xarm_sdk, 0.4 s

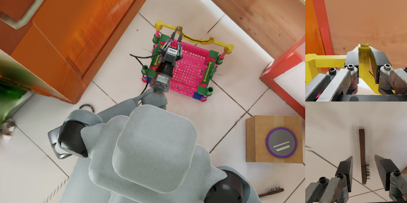R 13 -484 74, 27 -35 -90, 80 60 0, 33. L 501 84 412, 100 5 2, 5 -100 -6, 15. Camera 1 -3 1792, 15 6 -99, 37 -93 0
right.set_servo_cartesian([12.8, -484.5, 74.2, 179.7, 25.9, 127.0])
right.set_gripper_position(280)
left.set_servo_cartesian([501.2, 84.4, 412.4, -69.2, -86.4, -107.9])
left.set_gripper_position(127)

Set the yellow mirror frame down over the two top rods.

right.set_servo_cartesian([12.5, -484.3, 74.3, 179.7, 25.8, 127.0])
right.set_gripper_position(281)
left.set_servo_cartesian([501.9, 89.5, 398.6, -49.7, -87.8, -127.7])
left.set_gripper_position(0)
